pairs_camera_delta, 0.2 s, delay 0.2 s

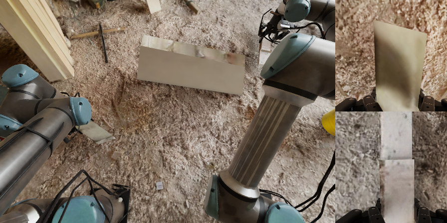R 518 -371 919, 0 39 92, -97 -24 10, 50. L -344 59 729, 20 50 84, 55 -77 33, 61. Camera 764, -1 -39 -92

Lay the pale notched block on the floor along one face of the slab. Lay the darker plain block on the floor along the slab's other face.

R: position x=+0 y=+1 z=+1 rotation rx=-0.1 ry=+0.0 rz=+0.0 grip=-41 | L: position x=+131 y=-99 z=+42 rotation rx=+1.3 ry=-5.2 rz=-7.9 grip=-40
